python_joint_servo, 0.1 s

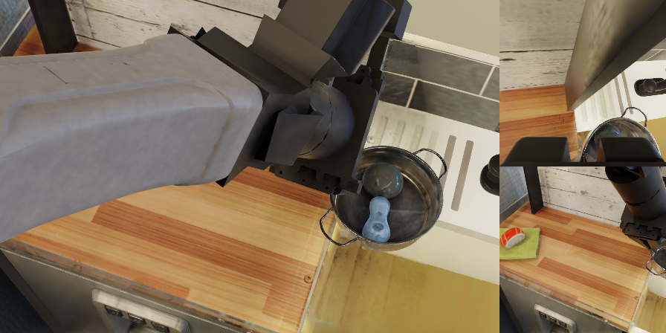R joints -22 89 50 -14 2 -17, 322 -150 63, 54 -26 -80, -16 -97 20, 4. Camera 15 -171 596, 48 16 -86, 32 -95 0
arm.servo_j([-0.383, 1.558, 0.865, -0.241, 0.033, -0.294])
arm.gripper.move(0.004)

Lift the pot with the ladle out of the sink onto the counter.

arm.servo_j([-0.229, 1.517, 0.851, -0.307, 0.182, -0.060])
arm.gripper.move(0.000)
